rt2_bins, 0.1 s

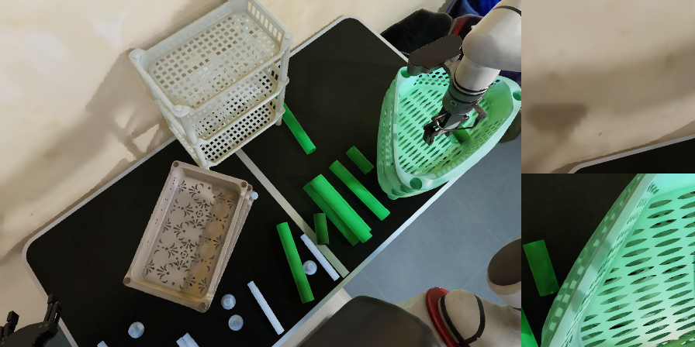R 191 -514 204, -15 -14 -98, -26 -95 17, 37. L 423 335 249, 79 -21 -58, -27 -96 -2, 63. Camera 190 5 908, 25 -21 -95, -64 -77 0

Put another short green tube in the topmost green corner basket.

0 127 138 128 128 128 125 108 128 128 128 128 128 128 0
